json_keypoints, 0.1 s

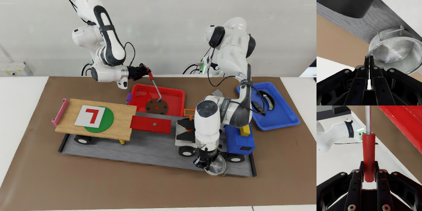R 211 -84 120, -48 77 -42, 1 -48 -88, 20. L 791 172 102, 29 18 -94, -46 89 3, 3. Camera 1029 -78 907, -58 5 -81, 4 100 3
{"right": {"points": [268.2, -176.0, 171.0, 210.6, -74.2, 137.7, 210.9, -93.6, 102.3]}, "left": {"points": [755.3, 150.6, 214.3, 785.2, 182.7, 102.0, 796.0, 162.1, 101.4]}}

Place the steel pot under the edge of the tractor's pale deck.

{"right": {"points": [271.7, -173.5, 180.7, 213.9, -76.9, 138.0, 213.7, -86.8, 120.6]}, "left": {"points": [755.2, 154.0, 215.6, 787.2, 179.7, 102.4, 795.8, 161.7, 102.5]}}
